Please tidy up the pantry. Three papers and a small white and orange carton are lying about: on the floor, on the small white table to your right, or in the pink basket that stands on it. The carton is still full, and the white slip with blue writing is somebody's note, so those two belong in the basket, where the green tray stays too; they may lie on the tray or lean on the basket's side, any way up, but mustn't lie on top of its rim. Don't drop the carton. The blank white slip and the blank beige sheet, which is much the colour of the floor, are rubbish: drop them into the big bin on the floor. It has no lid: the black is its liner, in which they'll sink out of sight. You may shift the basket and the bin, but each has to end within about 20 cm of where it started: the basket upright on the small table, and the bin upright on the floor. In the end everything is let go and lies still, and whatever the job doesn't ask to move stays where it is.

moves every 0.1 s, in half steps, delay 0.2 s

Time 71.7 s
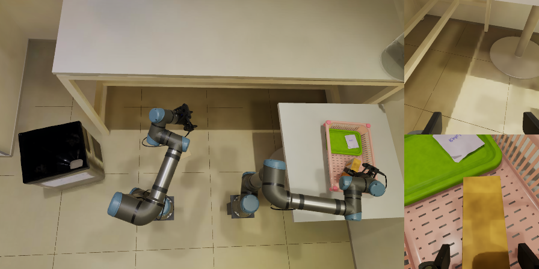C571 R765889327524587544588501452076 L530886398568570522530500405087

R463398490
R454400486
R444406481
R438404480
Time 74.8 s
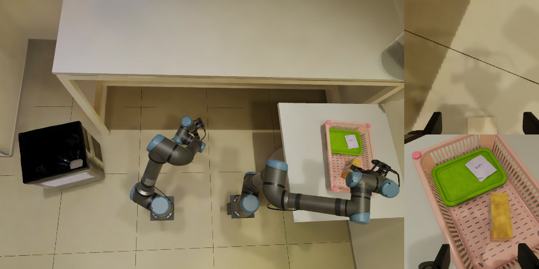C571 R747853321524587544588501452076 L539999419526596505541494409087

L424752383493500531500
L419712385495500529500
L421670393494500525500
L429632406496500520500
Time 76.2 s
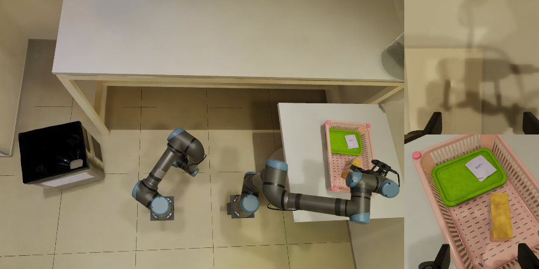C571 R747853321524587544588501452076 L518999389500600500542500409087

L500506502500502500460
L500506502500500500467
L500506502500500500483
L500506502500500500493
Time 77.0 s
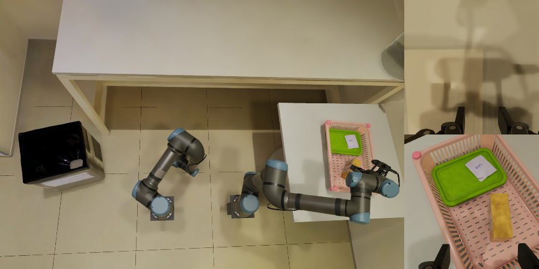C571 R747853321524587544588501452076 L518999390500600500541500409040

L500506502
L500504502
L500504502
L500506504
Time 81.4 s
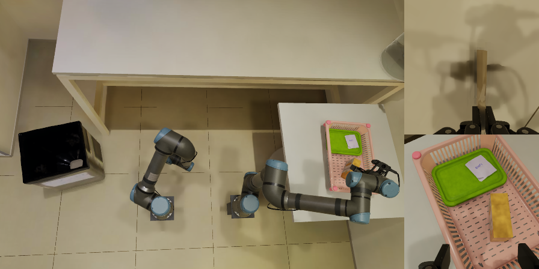C571 R747853321524587544588501452076 L497999390500600497558497418009

L414400502496476498492
L414398502496476498492
L414400502496478498492
L414398502498478500492
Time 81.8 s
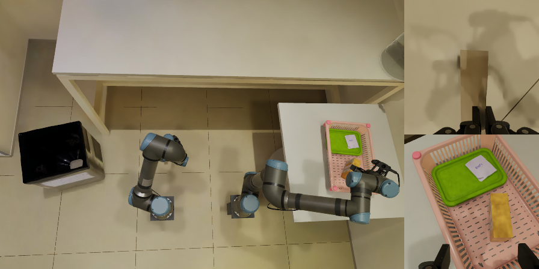C571 R747853321524587544588501452076 L483999390501600494568495427009

L416400502498478498492
L416398502498476498492
L414398502498476498492
L414398502498478500492
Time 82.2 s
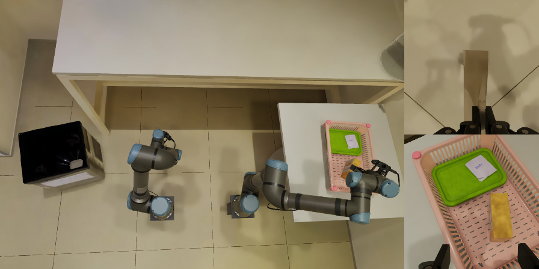C571 R747853321524587544588501452076 L466999390503600492579493439009

L414398504498478500492
L414398504496478500492
L414398502496476500492
L414398502498476498492
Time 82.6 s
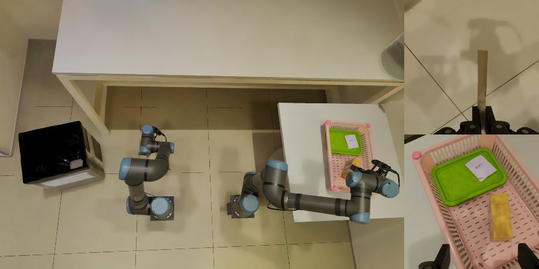C571 R747853321524587544588501452076 L450999390504599490586492450009

L414398502498476498492
L414398502498478498492
L414398502496478500492
L414398500498478500492
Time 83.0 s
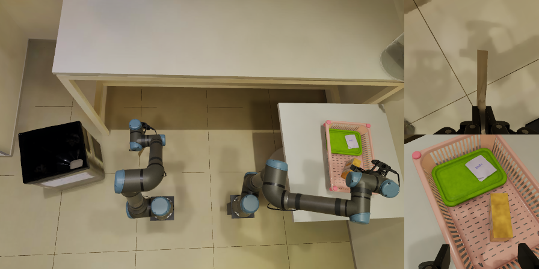C571 R747853321524587544588501452076 L437993390506599489592490462009

L412398502498476500492
L412398500498476500492
L414398502496476500492
L416398500496478500492
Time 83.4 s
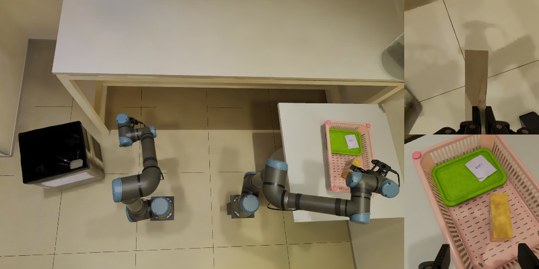C571 R747853321524587544588501452076 L419973391508599488597490478009

L414398500498478500492
L414402500498476498492
L412400500498476498492
L444436501498484498492
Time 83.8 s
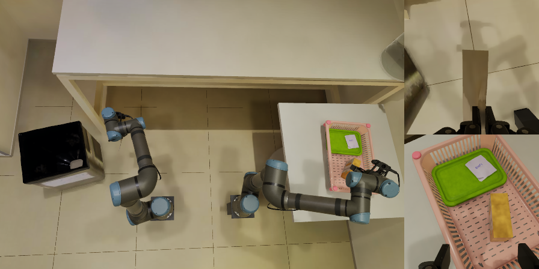C571 R747853321524587544588501452076 L404955391510599487599489492009

L476472498498494500492
hold
hold
hold
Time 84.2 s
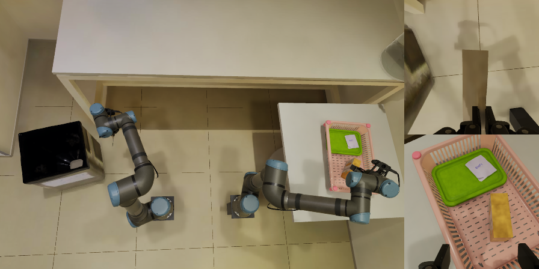C571 R747853321524587544588501452076 L399949391511599487599489497009

hold
hold
hold
hold
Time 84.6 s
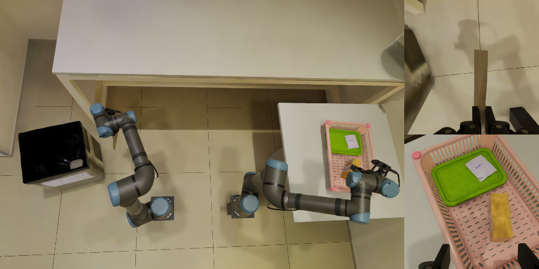C571 R747853321524587544588501452076 L399949391511599487599489497009

hold
hold
L462498506504492504492
L365488513511472511492
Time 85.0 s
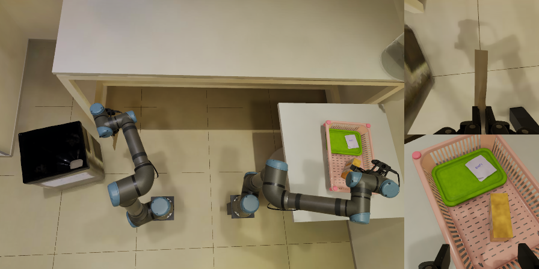C571 R747853321524587544588501452076 L399949391510599487599489497009

L231478504522444522492
L281482497518456516492
L233482459518446522492
L201478416519442526492
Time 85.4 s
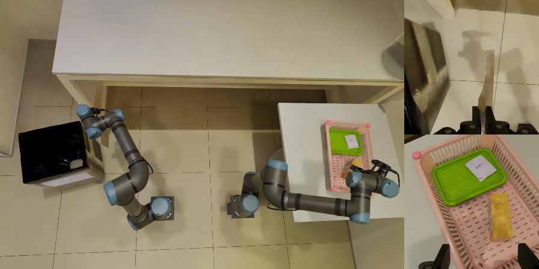C571 R747853321524587544588501452076 L365947391503600498598498521009

L231480419516446525492
L286486404514456519492
L360490427509470513492
L377490434507474511492
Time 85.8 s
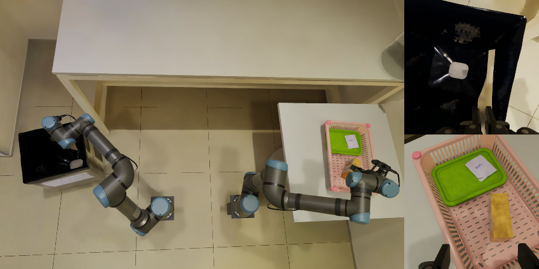C571 R747853321524587544588501452076 L319944377488599506586507550008

L468498481502494504492
L498498500
hold
hold
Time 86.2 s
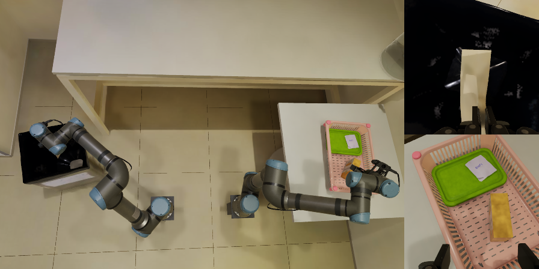C571 R747853321524587544588501452076 L310944372484598508582509556008

L498494500
L498494500
L498496500
hold
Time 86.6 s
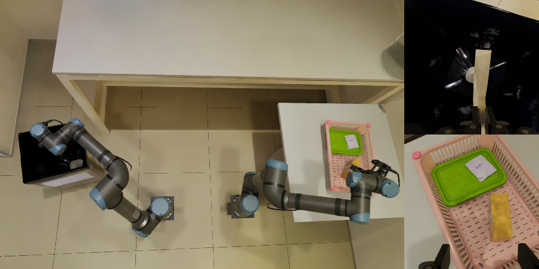C571 R747853321524587544588501452076 L310943372484598508582509556008

hold
hold
hold
hold
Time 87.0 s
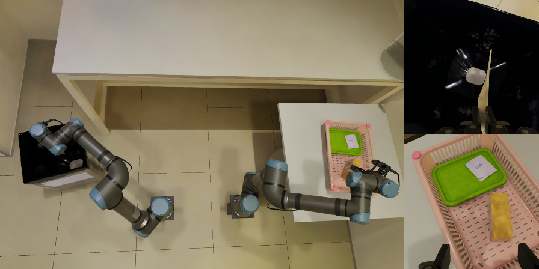C571 R747853321524587544588501452076 L310943372484598508582509556008

hold
hold
hold
hold
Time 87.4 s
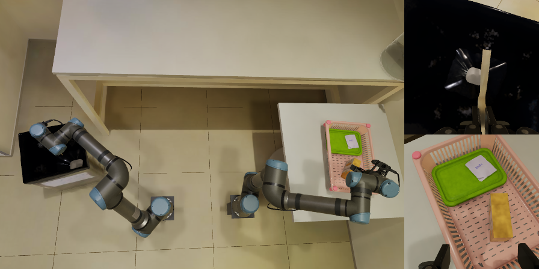C571 R747853321524587544588501452076 L310943372484598508582509556008

hold
hold
hold
hold
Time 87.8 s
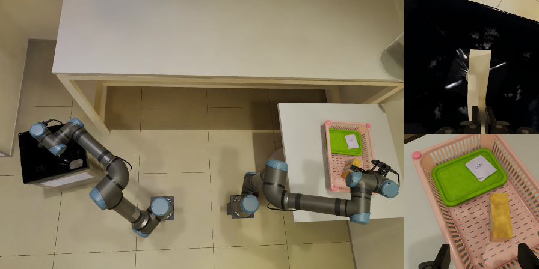C571 R747853321524587544588501452076 L310943372484598508582509556008

hold
hold
hold
hold
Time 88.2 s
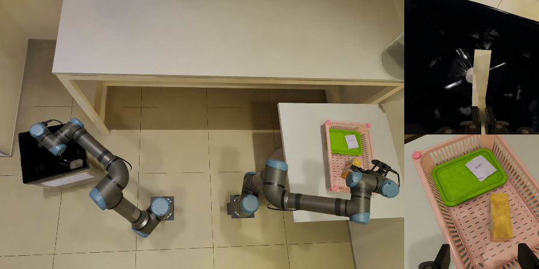C571 R747853321524587544588501452076 L310943372484598508582509556008

hold
hold
hold
hold
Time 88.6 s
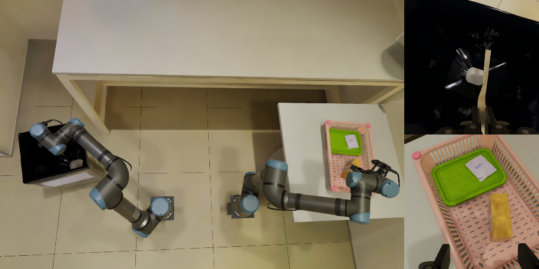C571 R747853321524587544588501452076 L310943372484598508582509556008

hold
hold
hold
hold
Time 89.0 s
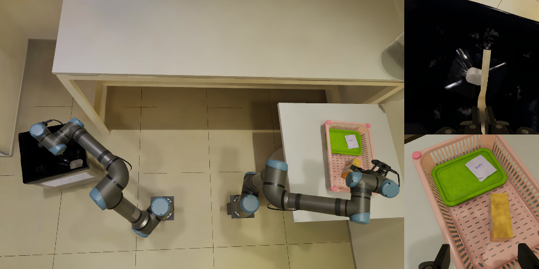C571 R747853321524587544588501452076 L310943372484598508582509556008

hold
hold
hold
hold
